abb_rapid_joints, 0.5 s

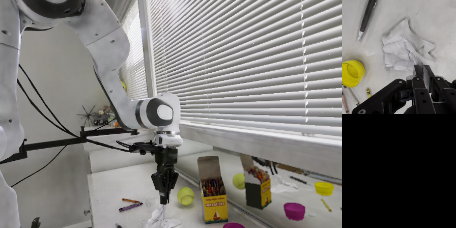R joints -3 12 28 -136 -15 132 84, 403 170 75, -18 -19 -96, 70 67 -26, 10. Camera 259 -530 391, 26 96 -6, 96 -27 -9
MoveAbsJ [-3.1,11.9,27.8,-136.2,-15.5,131.9,84.0], vmax, fine, tool0;
g_MoveTo 10.4;

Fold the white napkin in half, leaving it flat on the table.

MoveAbsJ [-0.5,20.8,27.2,-128.0,-20.6,124.9,89.4], vmax, fine, tool0;
g_MoveTo 2.7;
